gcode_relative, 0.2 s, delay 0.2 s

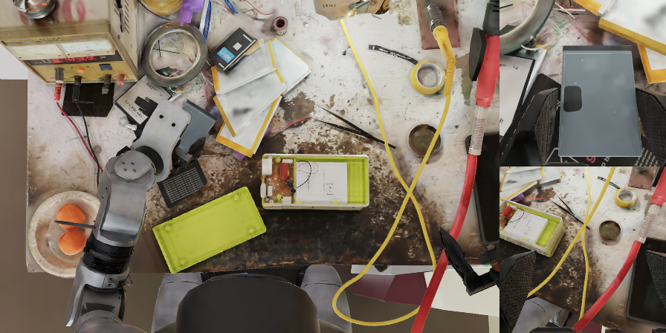R 162 -276 194, 74 32 -59, 37 -93 -5, 82. L 314 100 32, 57 -39 -73, -55 -84 2, 55. Camera 101 3 977, 16 0 -99, 1 -100 0

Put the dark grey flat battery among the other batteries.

T2 G91 G1 X0.8 Y0.2 Z-1.4 A-0.1 B-0.2 C0.0 S41.7
